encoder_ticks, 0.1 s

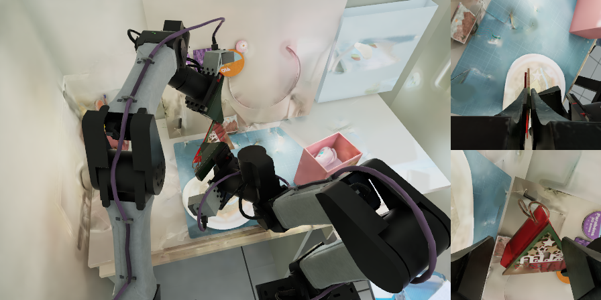R joints 20 77 14 42 -19 -102, 327 -25 100, 71 61 -34, 21 28 94, 82. L joints -19 124 122 -69 41 28, 399 -65 170, 2 -69 -72, -81 -43 40, 4. Camera -114 32 702, 60 -13 -79, -22 -98 -1
2278,2929,2209,2524,1830,887,82,1836,3464,3432,1261,2511,2372,4

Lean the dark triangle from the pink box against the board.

2283,2933,2232,2511,1830,899,82,1837,3464,3432,1262,2511,2372,0
